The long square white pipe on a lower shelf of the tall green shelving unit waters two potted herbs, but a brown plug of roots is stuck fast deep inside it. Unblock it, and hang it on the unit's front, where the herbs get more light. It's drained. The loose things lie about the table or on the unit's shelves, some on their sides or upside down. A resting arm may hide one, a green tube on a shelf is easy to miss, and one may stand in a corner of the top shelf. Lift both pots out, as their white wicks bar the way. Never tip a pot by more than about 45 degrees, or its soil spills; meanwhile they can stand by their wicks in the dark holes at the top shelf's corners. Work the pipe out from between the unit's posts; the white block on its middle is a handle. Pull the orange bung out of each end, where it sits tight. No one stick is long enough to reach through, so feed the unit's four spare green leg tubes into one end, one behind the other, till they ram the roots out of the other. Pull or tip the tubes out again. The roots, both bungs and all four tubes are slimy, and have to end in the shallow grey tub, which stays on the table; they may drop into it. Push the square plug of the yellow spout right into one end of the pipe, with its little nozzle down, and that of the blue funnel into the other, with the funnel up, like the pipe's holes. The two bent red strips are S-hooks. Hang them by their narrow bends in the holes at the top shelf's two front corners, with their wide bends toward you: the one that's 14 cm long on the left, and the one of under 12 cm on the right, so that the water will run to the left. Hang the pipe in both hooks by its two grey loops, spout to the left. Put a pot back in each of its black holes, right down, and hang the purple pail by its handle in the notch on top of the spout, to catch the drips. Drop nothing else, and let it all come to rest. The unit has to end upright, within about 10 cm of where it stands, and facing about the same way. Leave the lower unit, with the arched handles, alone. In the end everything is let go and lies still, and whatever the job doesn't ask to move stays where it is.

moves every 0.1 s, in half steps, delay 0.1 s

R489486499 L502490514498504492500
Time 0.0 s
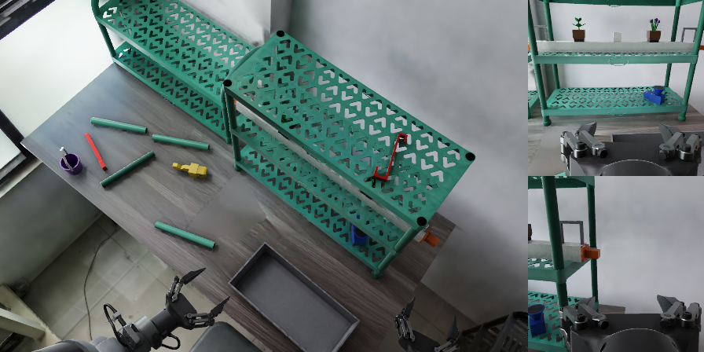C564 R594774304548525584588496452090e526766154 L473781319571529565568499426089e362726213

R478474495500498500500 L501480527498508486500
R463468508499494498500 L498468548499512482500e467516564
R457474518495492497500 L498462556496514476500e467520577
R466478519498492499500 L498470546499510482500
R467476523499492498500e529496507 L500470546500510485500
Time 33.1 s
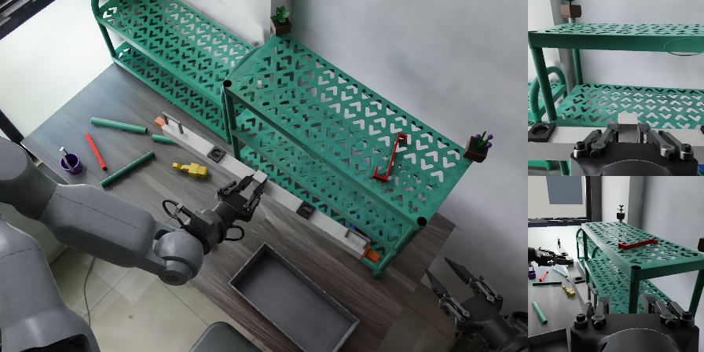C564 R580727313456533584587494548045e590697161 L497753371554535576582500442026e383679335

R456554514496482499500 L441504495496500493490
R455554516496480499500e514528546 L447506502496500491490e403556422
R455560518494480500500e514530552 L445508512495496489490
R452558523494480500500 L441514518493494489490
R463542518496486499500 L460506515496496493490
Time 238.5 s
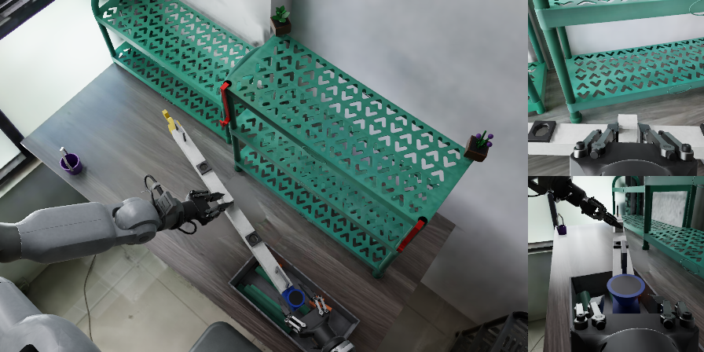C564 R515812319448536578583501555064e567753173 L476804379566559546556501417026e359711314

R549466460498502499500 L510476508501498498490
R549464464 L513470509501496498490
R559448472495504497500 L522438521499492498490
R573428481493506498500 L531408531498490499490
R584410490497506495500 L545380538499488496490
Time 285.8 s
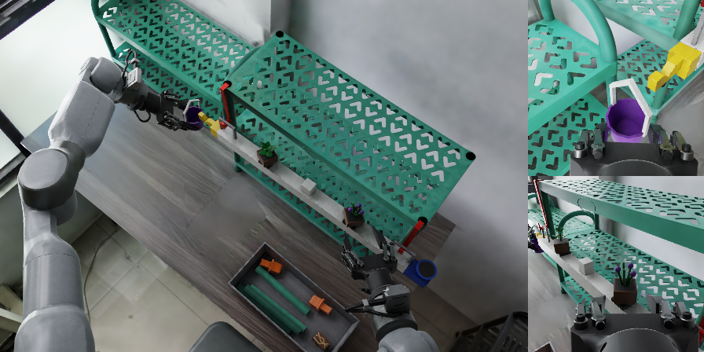C564 R551752340489546588598493516061e596699191 L453790432570571507510500400053e398710341

L540498463
L534498466
L528502472
L521506478
L523506477
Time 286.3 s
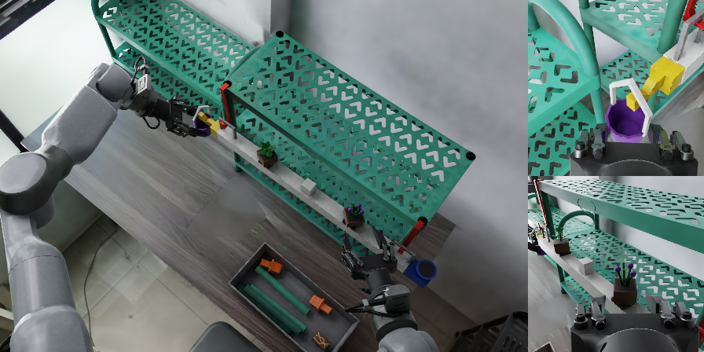C564 R551752340489546588598493516061e596699191 L460789426570571507509501400053e389708339

L516504481
L507508488
L504514493
L504516493
L506514492
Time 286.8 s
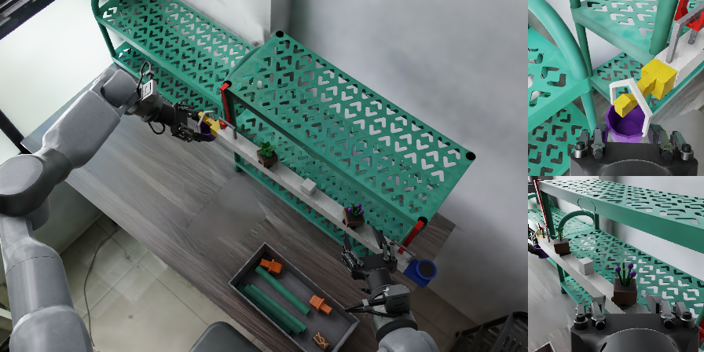C564 R551752340489546588598493516061e596699191 L463791423570571507509500400053e388708338

L503514495
L503516495
L499512498
L498506499
hold
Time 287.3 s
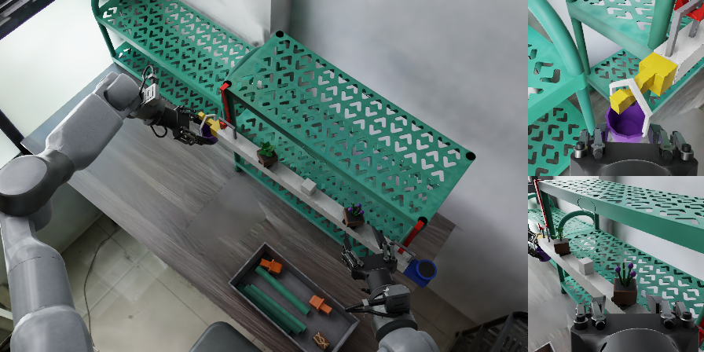C564 R551752340489546588598493516061e596699191 L464794423570571506509500400053e388709338

hold
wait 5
L500500500502498499530
L500500500502498499530
L501500498500500500525
L504498499500500500508
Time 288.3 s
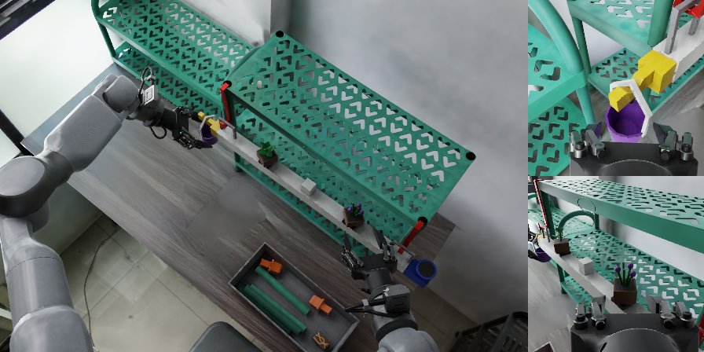C564 R551752340489546588598493516061e596699191 L463794423570571507509501400078e388709337

hold
hold
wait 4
L498498501
L494496502
L473472499
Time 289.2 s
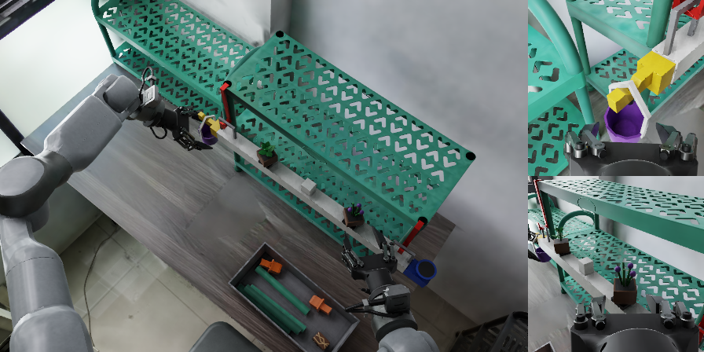C564 R551752340489546588598493516061e596699191 L463794422570571507510501400082e387709337

L451448496
L448446499
L464456495
L486476493
L498492499
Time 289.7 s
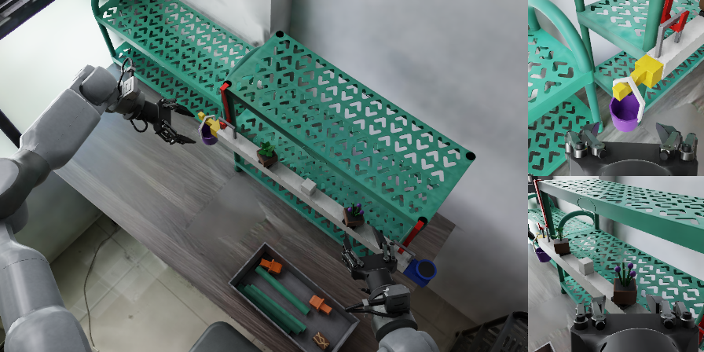C564 R551752340489546588598493516061e596699191 L453784422570571508510501401082e380704334

L503500497
L503500497
hold
hold
hold
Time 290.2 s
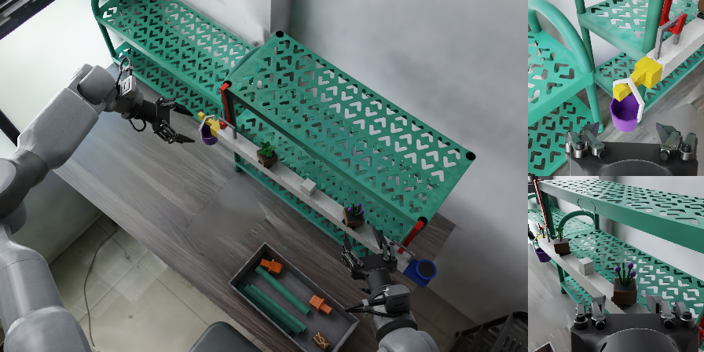C564 R551752340489546588598493516061e596699191 L453783422570571508510501400082e379704334

hold
hold
hold
hold
hold
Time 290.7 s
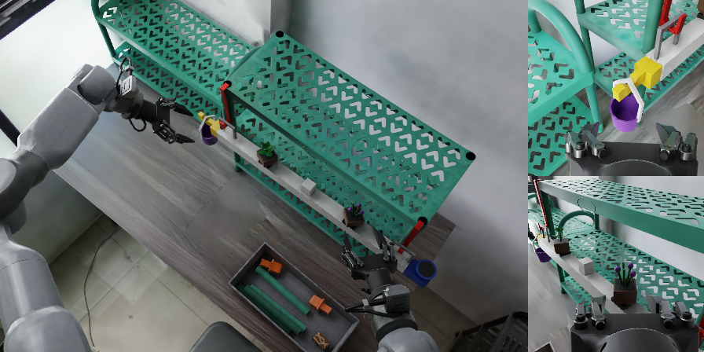C564 R551752340489546588598493516061e596699191 L453783422570571507510501400082e379704334

hold
hold
hold
hold
hold
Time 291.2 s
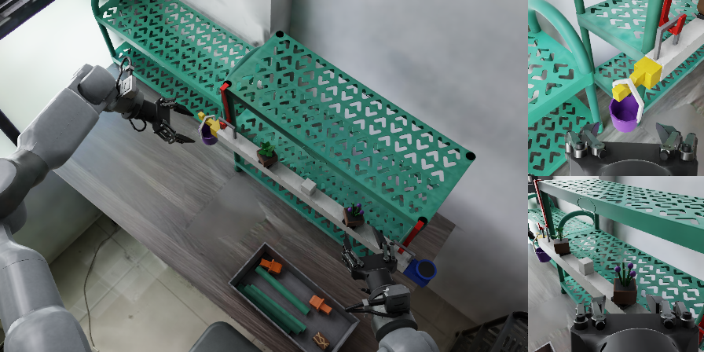C564 R551752340489546588598493516061e596699191 L453783422570571507510501400082e379704334

done
